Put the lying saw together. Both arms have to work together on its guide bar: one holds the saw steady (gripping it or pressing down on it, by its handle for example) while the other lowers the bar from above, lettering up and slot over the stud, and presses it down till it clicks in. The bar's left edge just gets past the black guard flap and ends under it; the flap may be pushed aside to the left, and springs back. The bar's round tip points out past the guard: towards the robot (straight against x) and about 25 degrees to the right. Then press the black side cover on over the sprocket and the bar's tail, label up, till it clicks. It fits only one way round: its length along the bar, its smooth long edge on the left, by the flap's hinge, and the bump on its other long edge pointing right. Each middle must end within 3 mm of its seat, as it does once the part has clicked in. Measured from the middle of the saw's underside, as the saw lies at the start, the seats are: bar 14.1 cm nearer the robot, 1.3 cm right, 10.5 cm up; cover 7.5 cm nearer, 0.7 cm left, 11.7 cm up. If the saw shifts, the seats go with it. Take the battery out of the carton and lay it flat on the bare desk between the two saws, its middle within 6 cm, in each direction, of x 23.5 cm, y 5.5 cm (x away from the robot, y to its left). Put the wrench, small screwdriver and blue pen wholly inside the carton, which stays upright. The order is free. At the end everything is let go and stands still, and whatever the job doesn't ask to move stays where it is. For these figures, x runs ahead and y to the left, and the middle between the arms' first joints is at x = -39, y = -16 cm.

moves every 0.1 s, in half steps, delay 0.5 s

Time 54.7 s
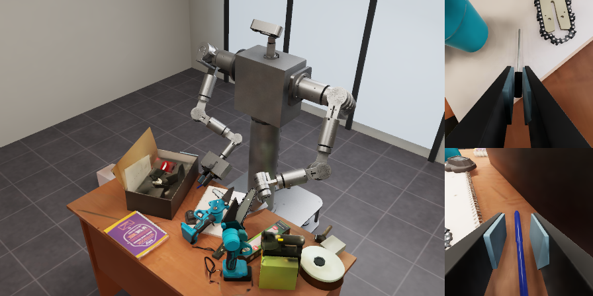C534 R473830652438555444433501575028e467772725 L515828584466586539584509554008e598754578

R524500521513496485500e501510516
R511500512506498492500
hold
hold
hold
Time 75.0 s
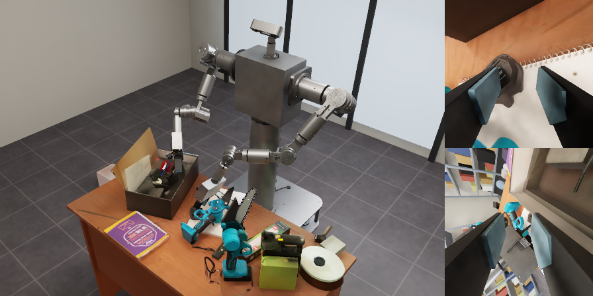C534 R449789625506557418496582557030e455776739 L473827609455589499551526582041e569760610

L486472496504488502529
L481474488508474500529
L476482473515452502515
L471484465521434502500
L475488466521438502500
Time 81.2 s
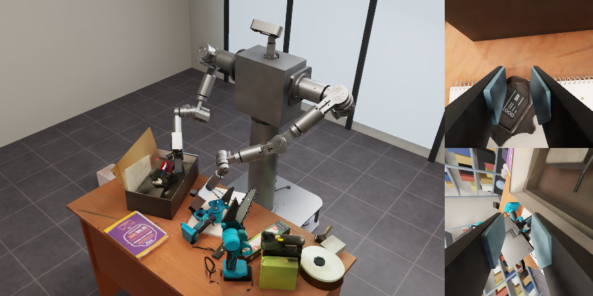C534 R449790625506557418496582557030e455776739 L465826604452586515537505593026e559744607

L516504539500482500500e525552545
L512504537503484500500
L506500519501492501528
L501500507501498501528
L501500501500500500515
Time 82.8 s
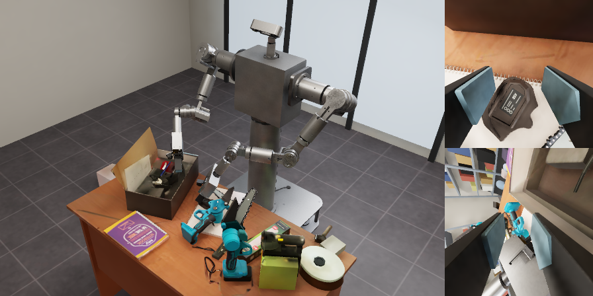C534 R449790625506557418496582557030e455776739 L472823620451587507523504597054e571762611

L513496494500534494500
L512496489499534496500
L507494493500528497500
L505494493500518497500
L501496499500510497500
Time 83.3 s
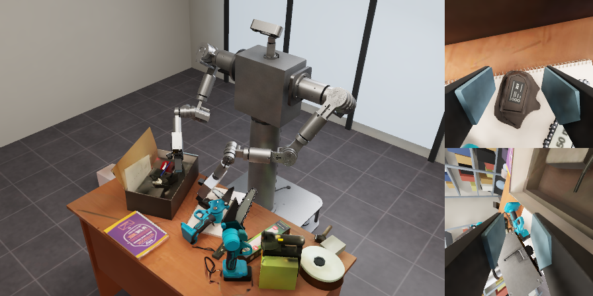C534 R449790625506557418496582557030e455776739 L476822618459589522550502586054e568756606

hold
hold
hold
hold
L500512497500496500500
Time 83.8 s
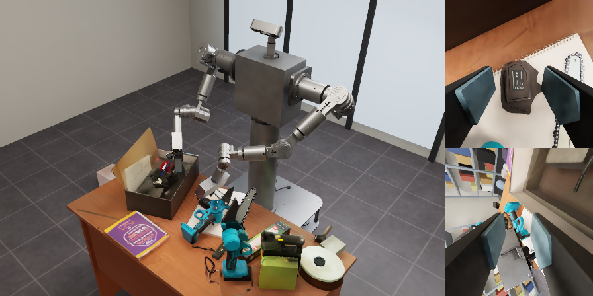C534 R449790625506557418496582557030e455776739 L478822617469590531570500571054e563747604

L500524494500492500500
L500526497
L500524500
L501512501500500500494
L501502501500500500494e506504495
L499500499500500500487
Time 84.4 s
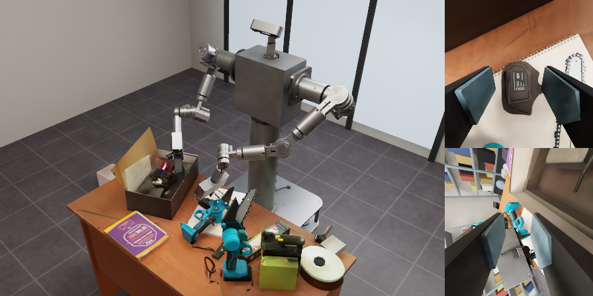C534 R449790625506557418496582557030e455776739 L478823617469590531570500572054e562746605

L500502497500498500487
L500500500500498500487
L500500503500500500487
L500500500500500500487
L500500497500500500487
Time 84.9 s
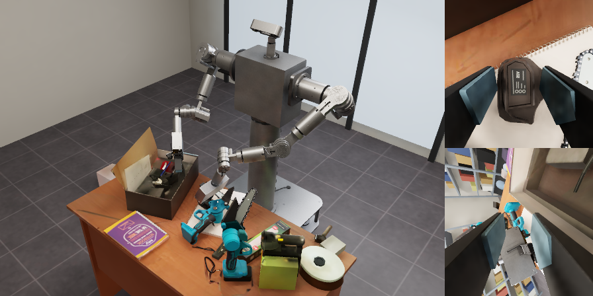C534 R449790625506557418496582557030e455776739 L478827616469590530568499573046e561746606

L500500500500500500487
L500500500500500500494
L500500500500500500494
L500500500500500500494
L500500500500500500504
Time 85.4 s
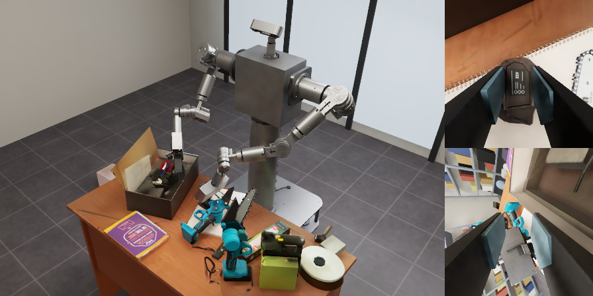C534 R449790625506557418496582557030e455776739 L478827617468590530568499573029e561746606

hold
hold
L503490506500496500500
L504480513500490500500
L514466536500470500500
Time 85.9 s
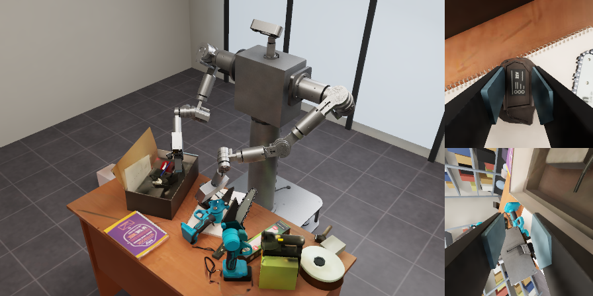C534 R449790625506557418496582557030e455776739 L478827616468590530568499573029e562747606

L523454558500454500500
L527442575500442503500
L535438584500432503500e530576581
L555454561501430501500e533576597
L570476536504432502500
L592498497503430500500
L608516473503430500500
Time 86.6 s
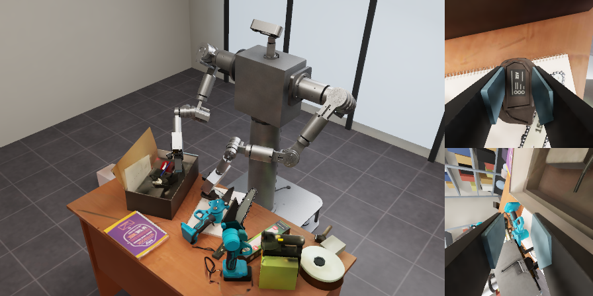C534 R449790625506557418496582557030e455776739 L481818625462590519544500590029e572759606

L612522466500430500500e574554576
L612522466501430499500e571544584
L601524454504428499500
L584522440503430500500
L559520417500430500500
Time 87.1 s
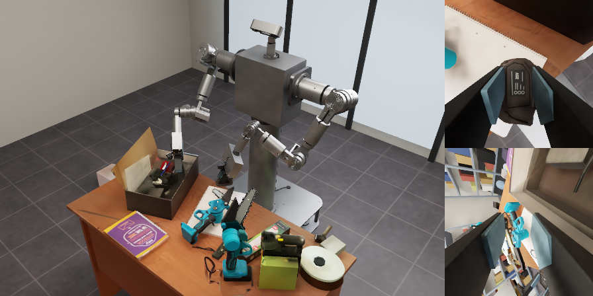C534 R449790625506557418496582557030e455776739 L503810630459590487470500595029e584777626

L540520399500428500500
L534518391500428500500
L531518385500428500500
L527516392501434501500e466480445
L525514402501438501500e469478431
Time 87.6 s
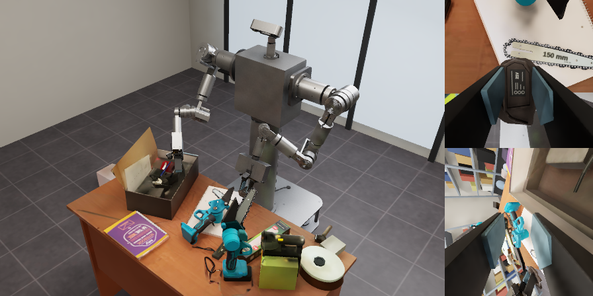C534 R449790625506557418496582557030e455776739 L527815616474590466420500560029e597785638

L514524438499452499500
L504536478499466499500
L502534496500476500500e495494480
L501526499500484500500e500496470
L502510496499494499514
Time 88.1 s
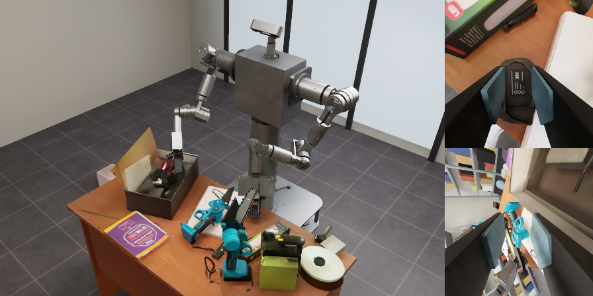C534 R449790625506557418496582557030e455776739 L536821587501591458400500496029e591782632

L500500500500498500514
L499500499500500503505
hold
hold
hold
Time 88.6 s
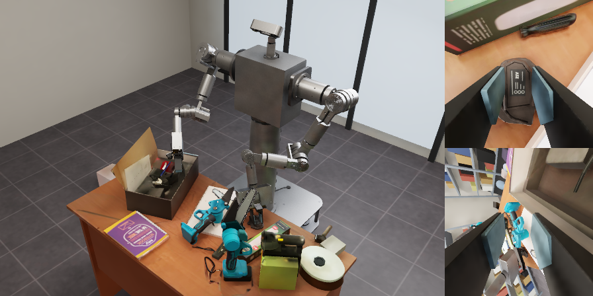C534 R449790625506557418496582557030e455776739 L538828582513590459405500470032e587779626

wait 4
L499484501
L500470503
L491442511501522499520
L481418517504544499520e505490449
L472404526507564502507e505486434
L467396530506580500500
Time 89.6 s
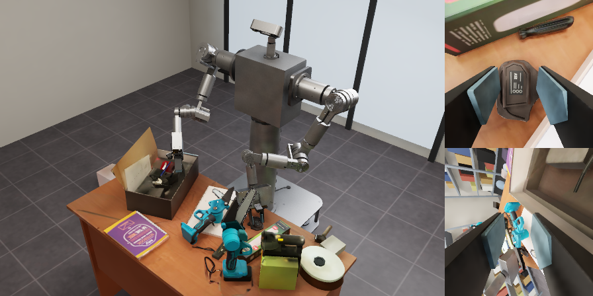C534 R449790625506557418496582557030e455776739 L538828581513590459405500469042e588779625

L466394534506582500500
L467396535507580499500
L455416546506580497500
L446436554504580496500
L437462571504580496500
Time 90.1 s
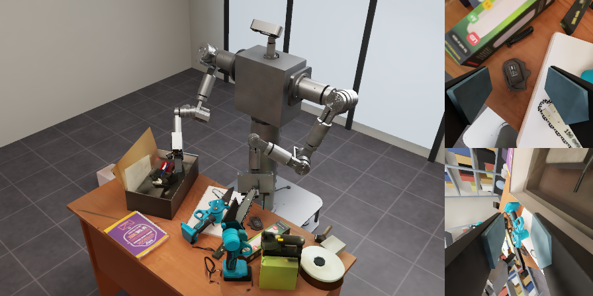C534 R449790625506557418496582557030e455776739 L533808587498592461400501508062e587776616

L428486584503582494500
L431504584502582493500
L432512580502580493500
L444544567500580492500e484472482
L458572552500580492500e494482484
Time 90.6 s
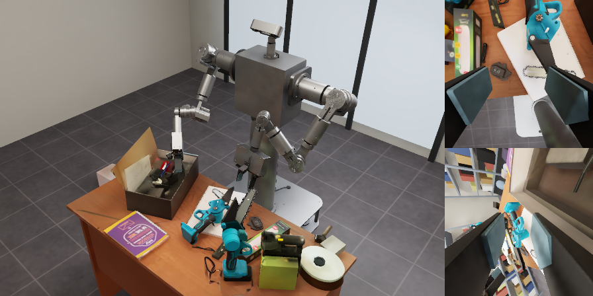C534 R449790625506557418496582557030e455776739 L521787601476595480437501578062e578766607

L468592539498580491500
L471600537496580493500
L476596533496572493500
L479584527496562493500e472496544
L485556519496544496500e477502546
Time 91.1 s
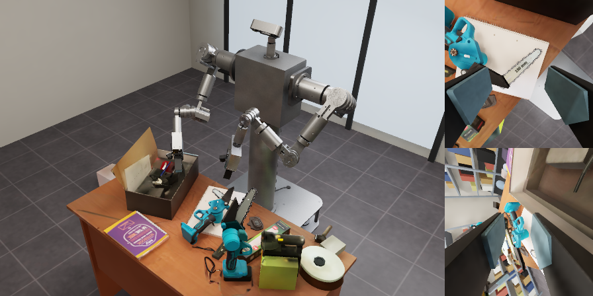C534 R449790625506557418496582557030e455776739 L502795624477597505520500598062e570758605

L491532519499524499500
L497516508499512499500
hold
hold
hold
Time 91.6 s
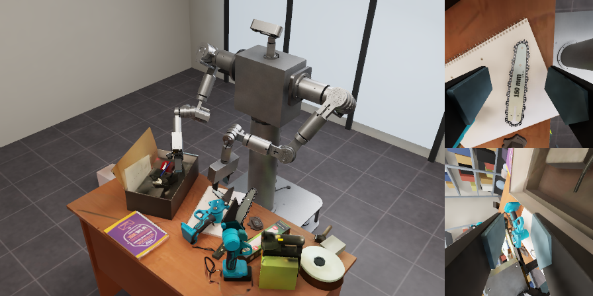C534 R449790625506557418496582557030e455776739 L496818632489598514575499566062e566756609

L499510499500500500488
L500522497500502500488
L504536496500502500495
L506544497500502500500e509524522
L504536499e506520527
